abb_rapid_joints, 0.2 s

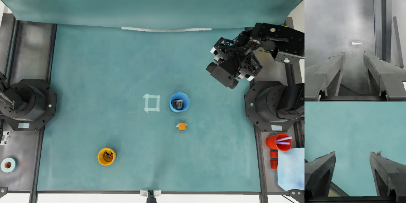R joints -27 -19 39 0 71 -77, 107 -256 155, -2 -1 -100, 65 76 -2, 40. L joints -125 -25 67 -1 47 -29, -121 554 49, 0 2 -100, 10 99 2, 21. Camera -146 3 788, 21 -1 -98, 1 -100 1
T_ROB_R: MoveAbsJ [-26.9,-19.2,39.2,0.5,70.9,-76.7], vmax, fine, tool0;
T_ROB_R: g_MoveTo 40.3;
T_ROB_L: MoveAbsJ [-124.8,-25.3,67.4,-0.9,47.3,-28.6], vmax, fine, tool0;
T_ROB_L: g_MoveTo 20.9;

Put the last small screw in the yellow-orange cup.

T_ROB_R: g_MoveTo 40.4;
T_ROB_L: MoveAbsJ [-125.9,-21.7,68.8,-0.9,43.6,-29.9], vmax, fine, tool0;
T_ROB_L: g_MoveTo 22.2;
